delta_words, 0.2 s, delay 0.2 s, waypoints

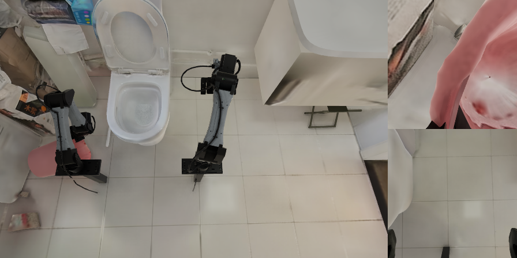R 139 818 538, -1 87 49, 100 0 2, 98. L -711 1310 479, -87 50 -6, 36 54 -76, 5. Camera 1505, 5 92 38, 100 -5 0

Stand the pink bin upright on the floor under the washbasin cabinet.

R right 0 L right 26 up 150 away 22 tipaway 16 ccw 1 tipright 5 close 5
